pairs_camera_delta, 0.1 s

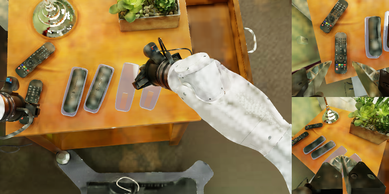R -3 -77 1021, -41 -17 90, 80 -55 26, 2. L -359 33 1077, 5 3 100, 98 17 -6, 59. Camera 1099, 0 -29 -96

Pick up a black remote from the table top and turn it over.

R: position x=+0 y=+0 z=+0 rotation rx=-0.1 ry=+0.0 rz=+0.0 grip=-1 | L: position x=-1 y=+1 z=+5 rotation rx=+0.0 ry=-0.1 rz=+0.0 grip=+1
